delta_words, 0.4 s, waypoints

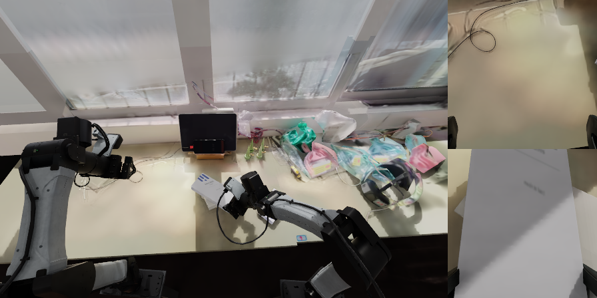R 27 749 358, -57 74 36, 55 2 83, 85. L -345 518 357, 4 88 47, 100 -1 -7, 98. Camera 836, 0 76 65, 100 0 0

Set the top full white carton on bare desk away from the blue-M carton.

R left 2 up 20 away 2 tipaway 2 tipleft 1 close 11 L right 0 tipaway 0
